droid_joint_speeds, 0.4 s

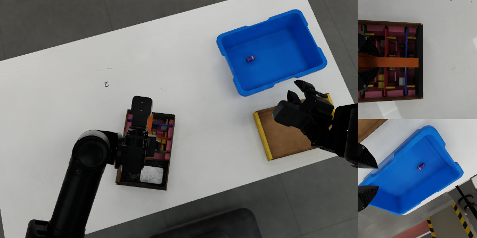R joints -47 -84 82 -134 -53 49 -41, 396 -367 173, 73 -16 -66, 49 -54 68, 26. L joints -26 23 -34 -98 103 79 76, 394 83 96, 26 -11 -96, -41 -91 -1, 16. Camera 209 37 1024, 23 -7 -97, -29 -96 0

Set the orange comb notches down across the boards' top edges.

[-0.14, -0.20, -0.19, 0.47, -1.29, 0.05, 0.30, 0.71, -0.12, 0.17, -0.24, -0.08, 0.01, -0.21, -0.18, 1.00]
